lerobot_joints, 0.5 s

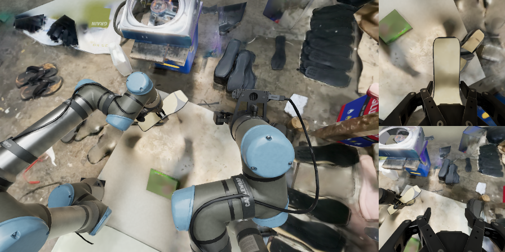R joints -72 -53 -112 -78 82 16, 372 -365 420, 50 0 -87, -1 -100 0, 88. L joints -116 -100 -102 -68 89 200, 426 -48 169, -1 2 -100, 72 70 0, 74. Camera 189 -261 980, 22 8 -97, 11 -99 -5
{"right_j1.pos": -72.2, "right_j2.pos": -53.4, "right_j3.pos": -111.5, "right_j4.pos": -77.6, "right_j5.pos": 82.3, "right_j6.pos": 15.9, "right_grip.pos": 100, "left_j1.pos": -115.5, "left_j2.pos": -100.2, "left_j3.pos": -101.8, "left_j4.pos": -68.3, "left_j5.pos": 89.4, "left_j6.pos": 200.2, "left_grip.pos": 85}

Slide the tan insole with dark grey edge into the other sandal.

{"right_j1.pos": -72.2, "right_j2.pos": -53.4, "right_j3.pos": -111.5, "right_j4.pos": -77.6, "right_j5.pos": 82.3, "right_j6.pos": 15.9, "right_grip.pos": 100, "left_j1.pos": -97.5, "left_j2.pos": -89.5, "left_j3.pos": -111.2, "left_j4.pos": -69.1, "left_j5.pos": 89.3, "left_j6.pos": 206.5, "left_grip.pos": 38}
